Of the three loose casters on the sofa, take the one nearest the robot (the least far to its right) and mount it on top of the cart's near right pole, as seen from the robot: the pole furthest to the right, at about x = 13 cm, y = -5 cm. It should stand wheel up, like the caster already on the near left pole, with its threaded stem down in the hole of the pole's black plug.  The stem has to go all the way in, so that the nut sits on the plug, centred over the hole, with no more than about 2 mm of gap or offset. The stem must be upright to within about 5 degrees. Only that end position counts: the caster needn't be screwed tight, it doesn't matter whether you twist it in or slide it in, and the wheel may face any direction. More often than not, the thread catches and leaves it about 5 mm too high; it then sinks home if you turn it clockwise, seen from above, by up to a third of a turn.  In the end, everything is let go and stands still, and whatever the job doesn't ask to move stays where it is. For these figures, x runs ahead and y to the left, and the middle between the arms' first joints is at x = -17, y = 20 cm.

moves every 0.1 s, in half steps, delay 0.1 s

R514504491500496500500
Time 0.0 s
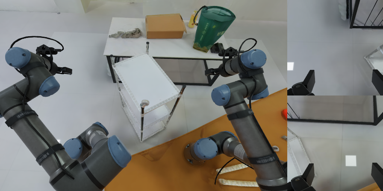C560 R608669385499588548600499503088 L388665382497587550600502501088

R527510482500490500500
R554520465500480500500
R571526454500472500500
R598536437503464501500
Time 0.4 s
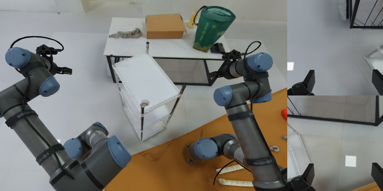C560 R616672380494588547599499514088 L388665382497587550600502501088

R610540429503458501500
R620546422503456501500
R618546423500456500500
R619548420501456502500
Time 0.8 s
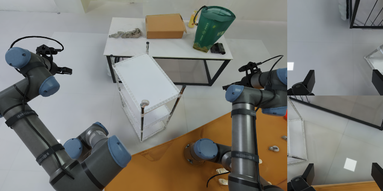C560 R637680366481587545592499540088 L388665382497587550600502501088

R620546422501454502500
R620546422503454501500
R618548423503454501500
R618550423501456502500
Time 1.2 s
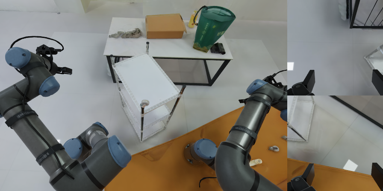C560 R658689352469587538576499564088 L388665382497587550600502501088

R618550423501456502500
R618552423500456500500
R618554423501454502500
R618558423501454502500
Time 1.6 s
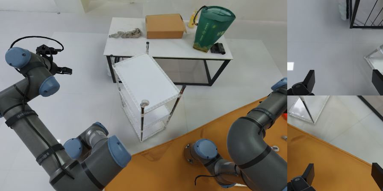C560 R680698338458586528555500583088 L388665382497587550600502501088

R618558423501454502500
R615562422500456500500
R614564424501456502500
R614568424501456502500
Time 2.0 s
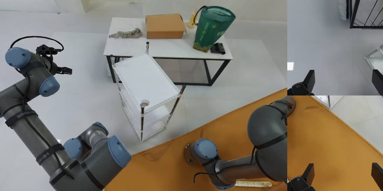C560 R701710324451586515529500596088 L388665382497587550600502501088

R614570424501454502500
R611574426500454500500
R607580428499454503500
R603588432499456503500
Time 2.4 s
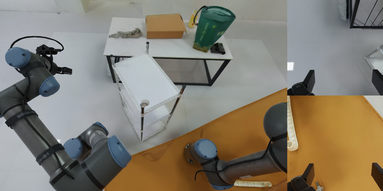C560 R721723311448586501501500600088 L388665382497587550600502501088

R601594433499456503500
R582596445500460500500
R569594455500464500500
R542582473500472500500
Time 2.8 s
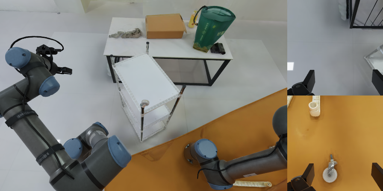C560 R737740300449585487475500597088 L388665382497587550600502501088

R531572481500476500500
R511550490500484500500
R505536497500488500500
R500516500
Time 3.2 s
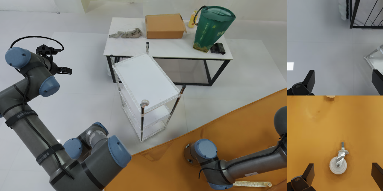C560 R740750298451585481464500593088 L388665382497587550600502501088

R501508502
hold
hold
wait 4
R501512497500500500472
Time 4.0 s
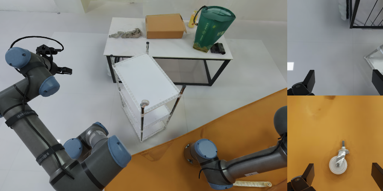C560 R740751298451585480463500593088 L388665382497587550600502501088

R503524492500502500472
R499546489501502502474
R493556486501502502491
R488556490
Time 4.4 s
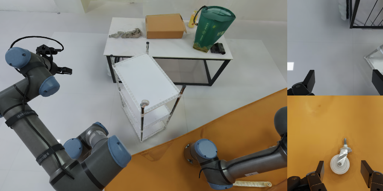C560 R740758297451585481463500593060 L388665382497587550600502501088

R488546490
R490534494
R493526495
R496514495
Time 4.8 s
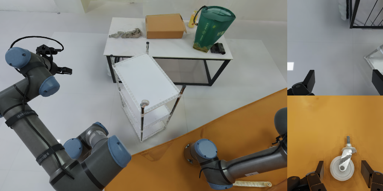C560 R739765296450585481463499593060 L388665382497587550600502501088

R496508497
R498504496498502501460
R499502498500502500460
R501500497499502498460
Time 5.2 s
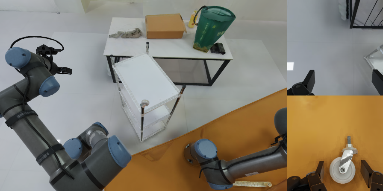C560 R738766295450584481464500593042 L388665382497587550600502501088

R499498498500500500460
R499498498500500500460
R499498498500500500460
R502498499500500500460
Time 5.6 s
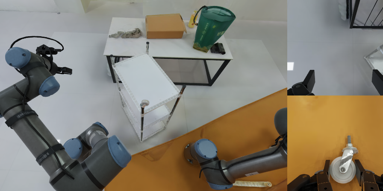C560 R738766295450585481464500593040 L388665382497587550600502501088

hold
hold
hold
hold
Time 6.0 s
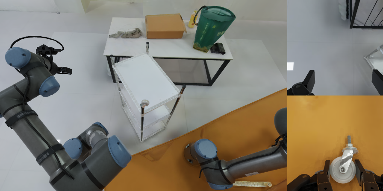C560 R738766295450584481464500593040 L388665382497587550600502501088

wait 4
R498490501
R498478501
R491452504
R487434506
R469410515504510489490
R457400521506520479490
